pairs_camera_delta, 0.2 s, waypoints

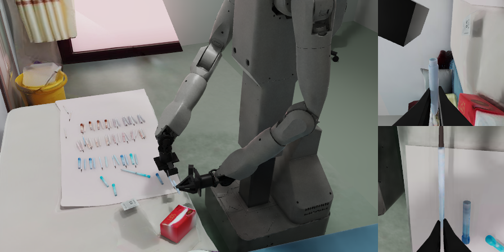R -96 221 1888, 6 82 58, -94 25 -25, 3. L -44 257 1715, -94 19 -28, 0 83 56, 10. Base. Camera 1298, 0 -83 -56

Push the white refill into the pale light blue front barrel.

R: position x=-7 y=-29 z=-13 rotation rx=+2.0 ry=+2.6 rz=-3.2 grip=-3 | L: position x=+0 y=+0 z=+0 rotation rx=+0.0 ry=+0.0 rz=+0.1 grip=-4 | base forward=+0 left=+0 turn_left=+0.0
